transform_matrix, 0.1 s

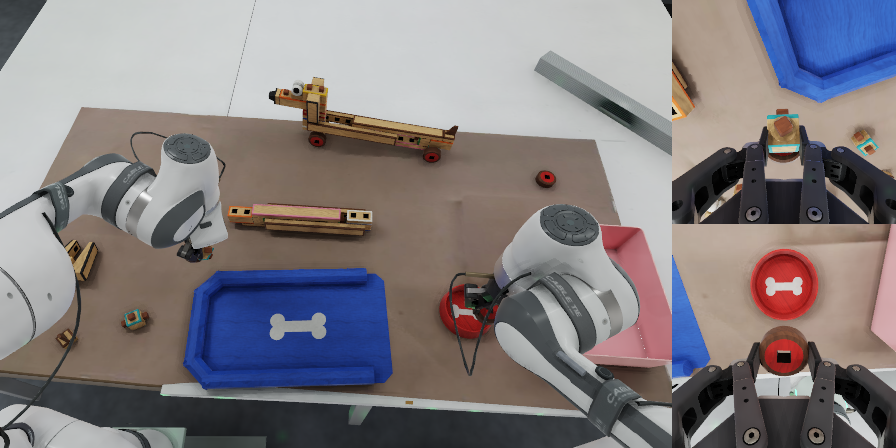R 303 -301 173, 3 -3 -100, -4 -100 3, 51. L 416 306 132, -1 18 -98, -97 25 6, 32. Camera 0 -1 975, 51 1 -86, 6 -100 2
right matrix: 0.999 -0.039 0.033 0.303 -0.038 -0.999 -0.030 -0.301 0.034 0.029 -0.999 0.173; gripper: 0.051
left matrix: -0.260 -0.966 -0.011 0.416 -0.950 0.253 0.184 0.306 -0.175 0.058 -0.983 0.132; gripper: 0.032

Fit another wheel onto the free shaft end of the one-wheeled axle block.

right matrix: 0.999 -0.038 0.000 0.311 -0.038 -0.999 -0.004 -0.247 0.001 0.004 -1.000 0.174; gripper: 0.012
left matrix: -0.211 -0.976 0.048 0.427 -0.926 0.216 0.310 0.334 -0.313 0.021 -0.950 0.142; gripper: 0.000
